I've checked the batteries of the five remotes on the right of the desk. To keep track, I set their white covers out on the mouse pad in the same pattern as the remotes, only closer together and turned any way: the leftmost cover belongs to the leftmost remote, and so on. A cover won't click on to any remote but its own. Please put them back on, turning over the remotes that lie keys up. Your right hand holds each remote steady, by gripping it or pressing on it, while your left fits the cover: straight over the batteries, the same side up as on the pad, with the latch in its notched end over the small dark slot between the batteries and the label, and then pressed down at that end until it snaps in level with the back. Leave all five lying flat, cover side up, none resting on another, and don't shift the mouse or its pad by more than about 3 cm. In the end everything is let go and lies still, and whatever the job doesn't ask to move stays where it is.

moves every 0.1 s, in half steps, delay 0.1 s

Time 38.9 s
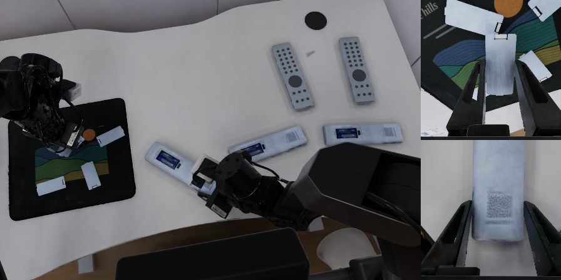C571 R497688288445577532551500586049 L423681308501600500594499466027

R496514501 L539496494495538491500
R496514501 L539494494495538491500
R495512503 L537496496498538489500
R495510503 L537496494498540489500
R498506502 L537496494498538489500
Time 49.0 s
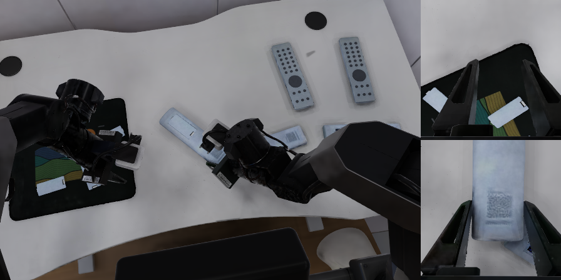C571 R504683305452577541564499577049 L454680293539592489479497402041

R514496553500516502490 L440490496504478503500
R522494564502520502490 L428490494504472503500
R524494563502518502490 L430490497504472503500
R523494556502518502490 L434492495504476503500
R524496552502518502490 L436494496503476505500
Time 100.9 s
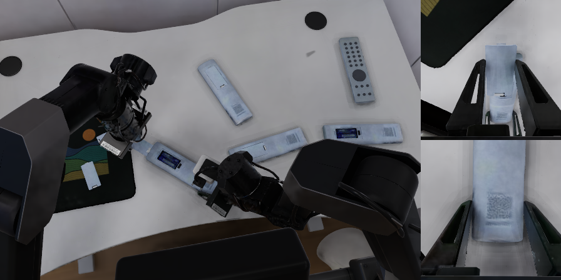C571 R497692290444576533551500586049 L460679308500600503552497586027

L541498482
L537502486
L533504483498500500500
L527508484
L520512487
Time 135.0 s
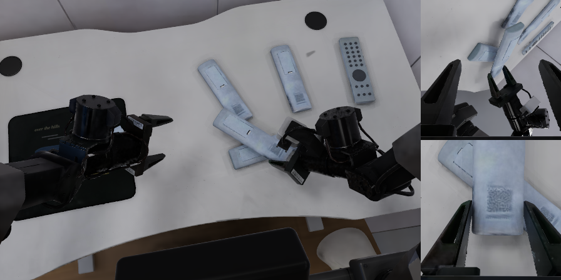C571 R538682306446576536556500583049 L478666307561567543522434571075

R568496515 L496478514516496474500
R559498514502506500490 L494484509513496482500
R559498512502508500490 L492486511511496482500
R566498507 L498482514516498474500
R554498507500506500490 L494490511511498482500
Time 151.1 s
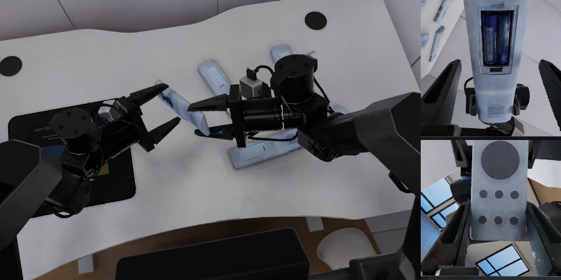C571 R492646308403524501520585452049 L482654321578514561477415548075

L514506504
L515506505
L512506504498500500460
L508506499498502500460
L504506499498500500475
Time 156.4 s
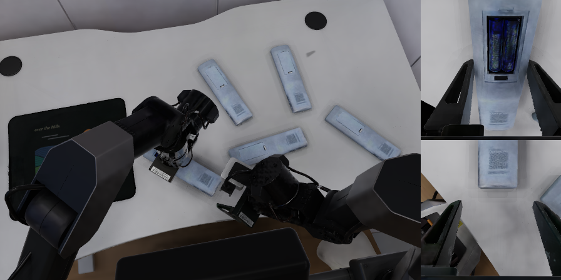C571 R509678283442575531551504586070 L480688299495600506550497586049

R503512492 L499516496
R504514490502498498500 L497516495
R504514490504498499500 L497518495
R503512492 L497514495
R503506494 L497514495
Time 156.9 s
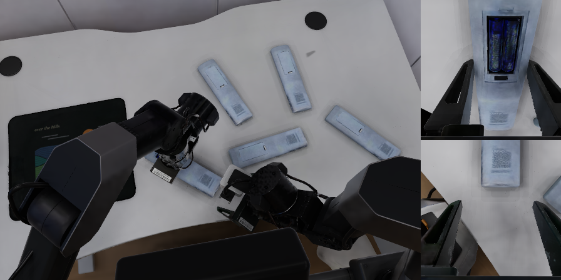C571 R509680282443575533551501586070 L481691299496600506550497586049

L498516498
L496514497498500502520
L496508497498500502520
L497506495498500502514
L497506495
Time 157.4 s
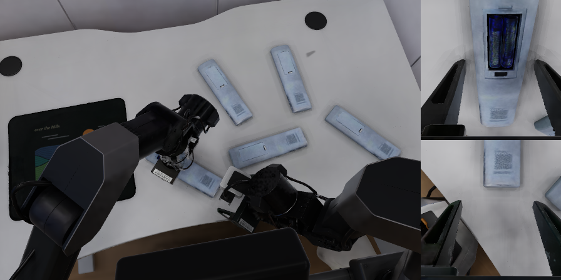C571 R509681281443575533550501586070 L481692299496600506550497586067

L497506495
L497506495
L498504498
L498504498
hold
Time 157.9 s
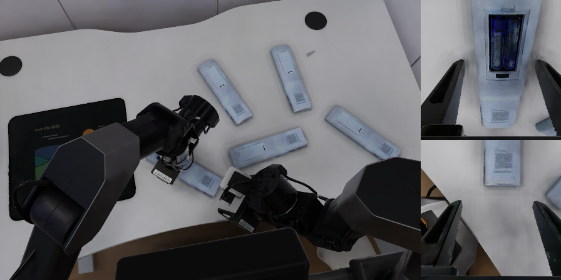C571 R509681281443576533550500586070 L481693299495600506550497586068

hold
L500480500
L500462500
L500446502500510500473
L501436504502518498473
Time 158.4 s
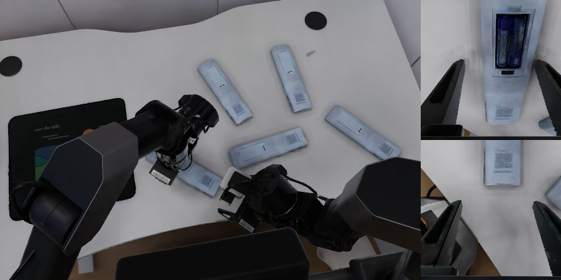C571 R509681281443576533550500586070 L480690298494600504552500586062

R489502508 L497446506503528496486
R475502514 L495458507501536496500
R469502519 L486468510500536498500
R469500519 L480474513500534498500
R471502518 L473482514498534498500
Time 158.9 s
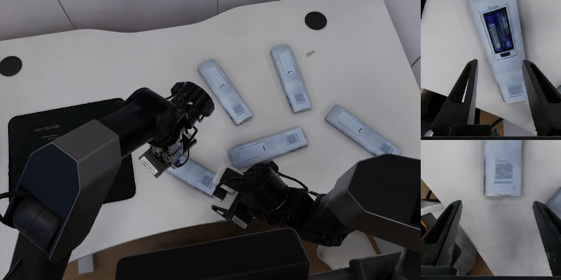C571 R506681283443576533550500587070 L478680299496600505575499566042

R473502518 L471486516498534498500
R475502516 L471492516500534498500
R478500513 L471494516500534498500
R480500511 L471496516500534498500
R484500512 L471498516500534498500
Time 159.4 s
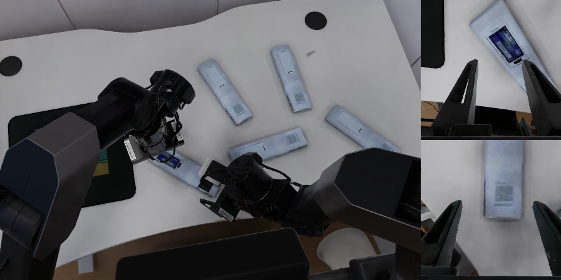C571 R500682287443576533550500587070 L472678302499600505593499537042

R486502510 L471498516500536498500
R486502510 L471496516501534496500
R491502507 L471496516503534496500
R495500503 L471498518502534498500
L471498516502534498500
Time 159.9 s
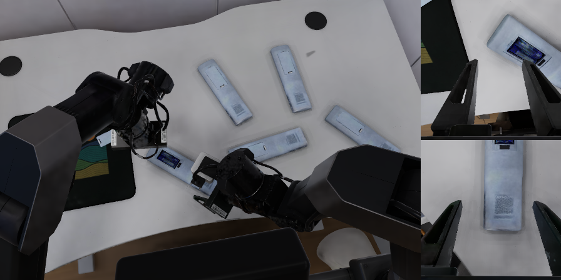C571 R497682288443576533550500587070 L465678306502600505600498502042

L471500516502534498500
L471500516502534498500
L471502516502534498500
L471502516502534498500
L471502516502534498500
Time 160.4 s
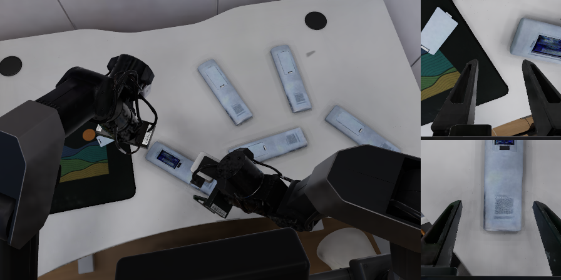C571 R497682288443576533550500587070 L458679309504600505594498467042

L471504516503534496500
L473506516503534496500
L471508516502534498500
L471508516502534498500
L471510516502534498500
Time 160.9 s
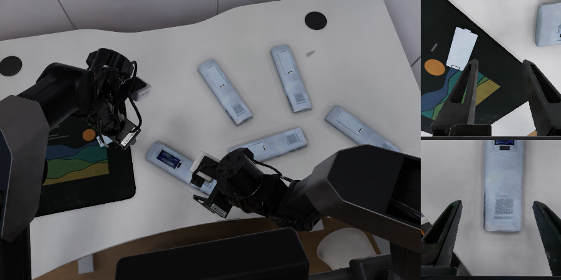C571 R497682288443576533550500587070 L452680312507600505577498437042

L471512516504534499500
L473512516504532499500
L475512514502530498500
L484508510500516500500
L487508508500508500500
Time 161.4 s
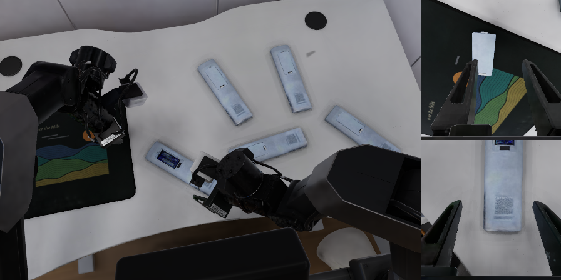C571 R497682288443576533550500587070 L446683315509600505555499416042

L487506508502510498500
L487506506502508498500
L487506506
L489506506500504500500
L491506505
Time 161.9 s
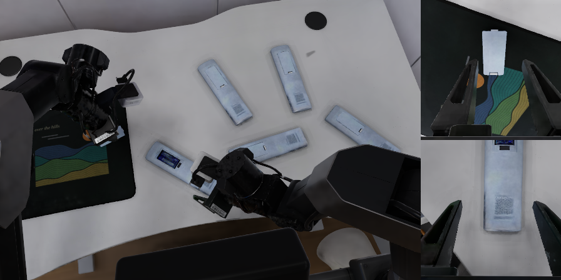C571 R497682288443576533550500587070 L443684317509599506549500413042

L491506505
L489506508
L491504507
L496502501
hold
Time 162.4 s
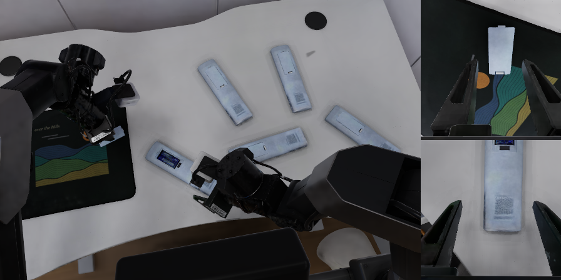C571 R497682288443576533550500587070 L441686318509599505548500412042

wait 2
R501512504 L502508500
R503522509 L504518501
R505530509 L504522501
R505528507 L505526497
R506520503 L504516499
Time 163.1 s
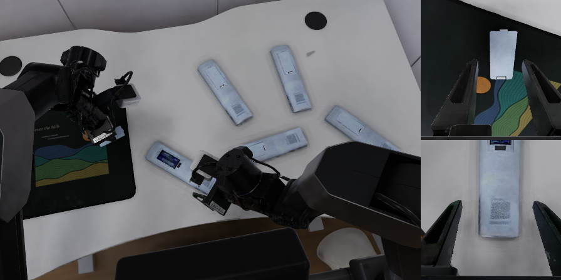C571 R496685290443575533550500586070 L441688318509599506548501412042

R504518501 L502514498
R500516500 L504514501
R502516498 L504512499
R502514498 L502512498
R502514500 L504514499
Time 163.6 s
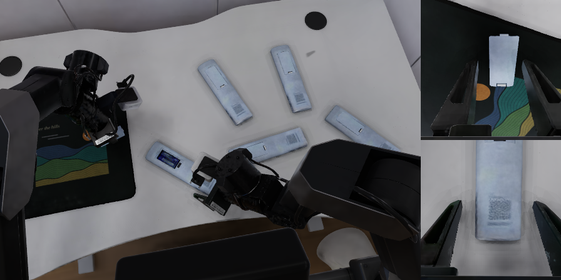C571 R497689291443575533551500586070 L441691318509599505548500412042

R502512500 L502512498
R504512499 L502512498
R502512498 L502512498
R502510498498498498465 L502510498
R502506500498498500465 L502506498
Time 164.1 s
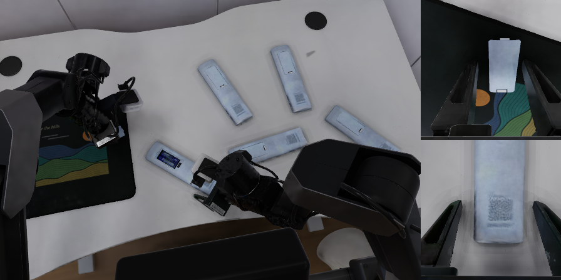C571 R497692291443576533550500586063 L441693318509599505548500412042

R502500500500500500479 L504502501500500500478
R502500500500500500487 L502502500500500500478
R500500500500500500487 L502502500500500500489
R500500500500500500487 L502502502502500500494
L502502502502500500494
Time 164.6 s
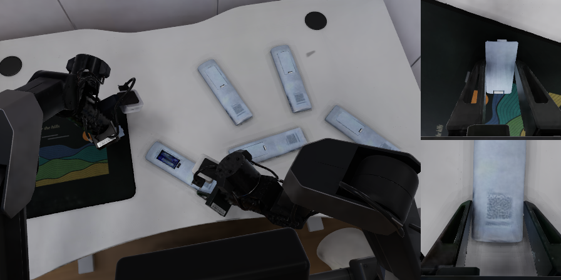C571 R497692290443576532550500587049 L442694318510599505548500412027

L502502502500500500494
L502502502500500500504
hold
L500504498
hold
L502486498500498500500
L500468498500496500500
L502460498498484500500
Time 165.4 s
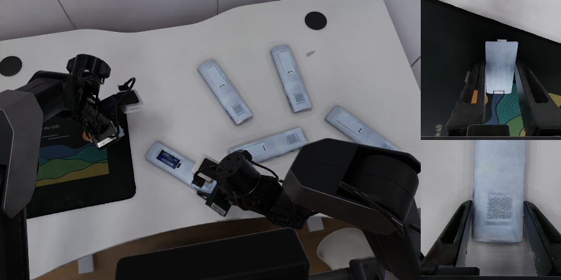C571 R497692290443576532550500587049 L442693318509599505549500413027

L500456502498472500500
L502460500498468500500
L504464499498464500500
L507468497498464500500
L509470495498464500500
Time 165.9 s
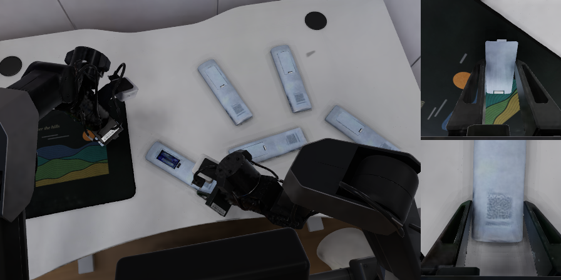C571 R497692290443576532550500587049 L443687317509600504572497431027

L513472492498464500500
L515474492498466500500
L518476491496466501500
L518478491496464501500
L518482491498466500500
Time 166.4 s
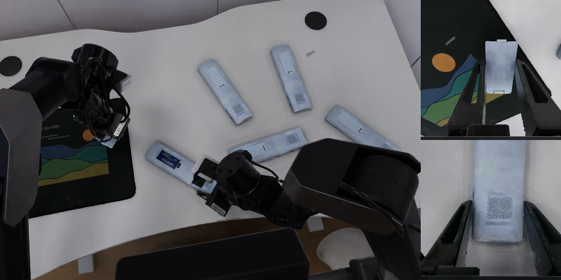C571 R497692290443576532550500587049 L446683315507600503592495460027

L518484489498466500500
L518484489498464502500
L520484487498464502500
L520486487498466500500
L518486487498466500500
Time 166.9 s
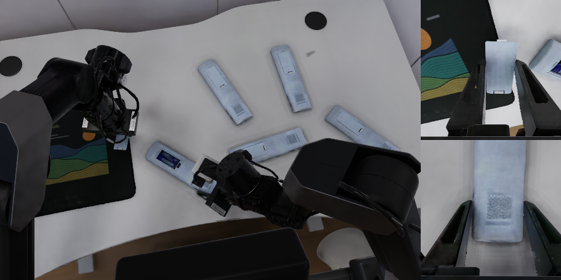C571 R497692290443576532550500587049 L452682314506600503600494494027

L518488489498464502500
L518490487498464502500
L520490487498466502500
L520490487498466502500
L518490487498466502500
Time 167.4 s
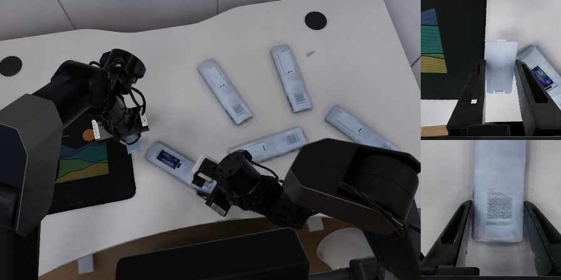C571 R497692290443576532550500587049 L457681311504600503595495529027

L518492487498466502500
L518492487498464502500
L518494487498464500500
L518494489498466500500
L518494489498466502500
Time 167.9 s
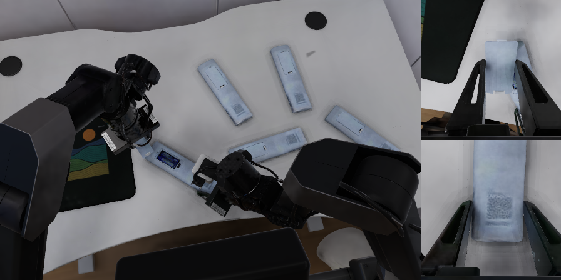C571 R497692290443576532550500587049 L462681309503600502579496561027

L520496489498464502500
L520496487498464502500
L518498487498470502500
L518500489500474502500
L518504489500482502500
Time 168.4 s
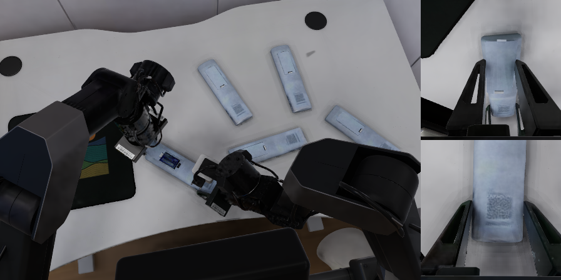C571 R497692290443576532550500587049 L467682306501600501555498583027

L518506487500492502500
L516510490
L511510492
L507506495
L505502495
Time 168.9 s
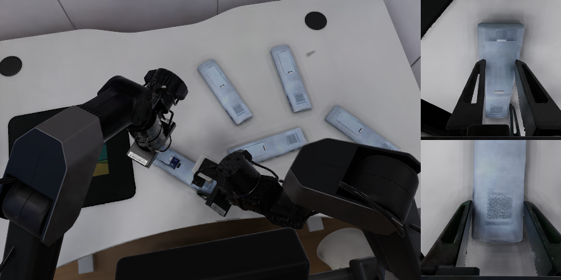C571 R497692290443576532550500587049 L471685304500600501550499587027

L507504495
L505502497
L503502496
L505502497
L503500496
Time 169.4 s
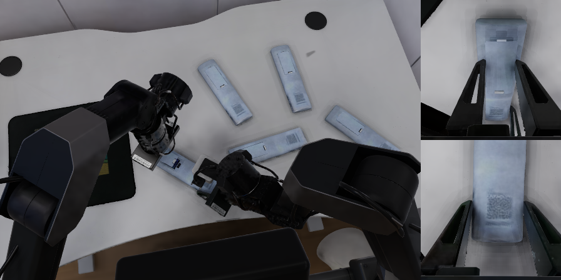C571 R497692290443576532550500587049 L472687304500600501550499587027

hold
L498494500
L498494500
L498494500
L498494500
L498496500
L498496500
hold
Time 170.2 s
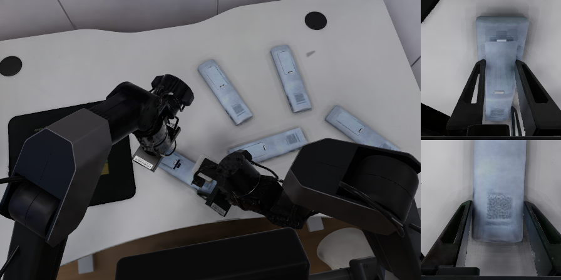C571 R497692290443576532550500587049 L473687303500600501550499587027

hold
L502504500
L506510499
L509514495498502500500
L511516496
L509514495
L507508497
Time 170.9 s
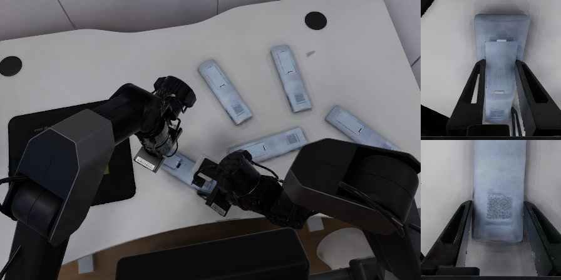C571 R497692290443576532550500587049 L474689303500600501550499586027

L504504499
L504502499
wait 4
L502502500
L502502498
hold
hold
hold
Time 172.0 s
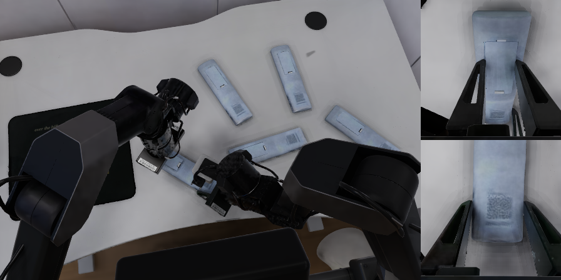C571 R497692290443576532550500587049 L475690303500600501551499586027

hold
L500500500500500500514
L500500500500500500512
L500500500502500500507
hold
hold
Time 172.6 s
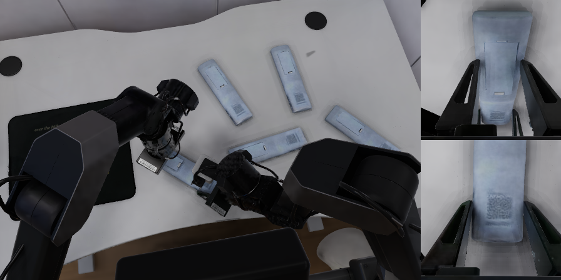C571 R497692290443576532550500587049 L475690302500600501551499586038

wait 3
L500490502
L500482500
L505478495
L511478494
L518486489500502500496
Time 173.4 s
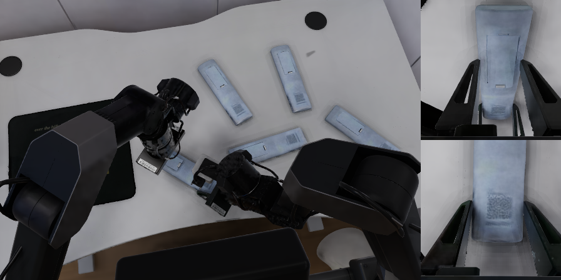C571 R497692290443576532550500587049 L475687302500600501551499586038

L523494483
L519502485498502500479
L512504488498502500481
L505512493500500502490
L501516496
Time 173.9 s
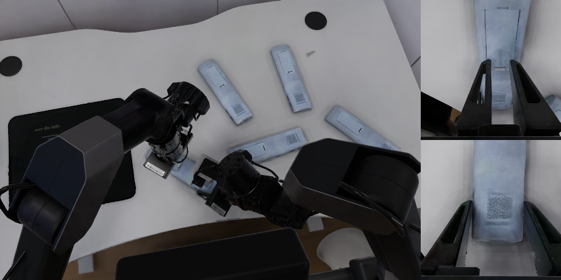C571 R497692290443576532550500587049 L479686299501600502551498586017

L500520498
L498520498
L496520497
L496520497
L496518497
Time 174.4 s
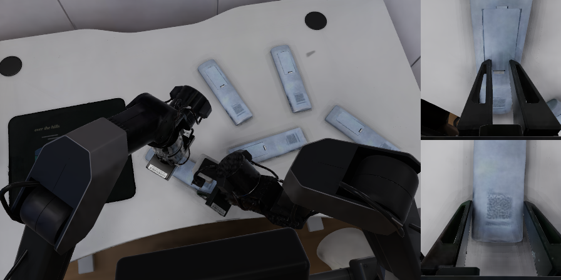C571 R497692290443576532550500587049 L480689299501600502551497586016

L496514497
L496510499
L496510499
L496510497
L496508497
L496508499
L496508497
L498508498
R500500500500500500520 L494494497
R500500500500500500520 L491480494
